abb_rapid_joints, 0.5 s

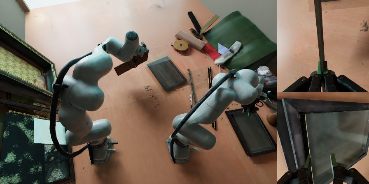R joints -36 43 -27 -97 -17 123 33, 212 -906 62, -56 -12 -82, -81 -15 57, 45. L joints 17 4 -42 -116 16 135 29, 583 63 299, 32 1 -95, -83 -47 -29, 6. Camera -187 40 1168, 48 -2 -88, -1 -100 2
T_ROB_R: MoveAbsJ [-36.2,42.8,-27.5,-96.6,-17.5,122.9,33.4], vmax, fine, tool0;
T_ROB_R: g_MoveTo 44.6;
T_ROB_L: MoveAbsJ [16.9,3.8,-42.3,-116.3,15.7,134.7,28.8], vmax, fine, tool0;
T_ROB_L: g_MoveTo 6.2;

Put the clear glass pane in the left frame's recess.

T_ROB_R: MoveAbsJ [-37.7,42.8,-26.4,-95.9,-15.6,122.4,31.6], vmax, fine, tool0;
T_ROB_R: g_MoveTo 44.7;
T_ROB_L: MoveAbsJ [10.5,2.9,-42.7,-126.0,44.7,153.6,-0.3], vmax, fine, tool0;
T_ROB_L: g_MoveTo 0.0;
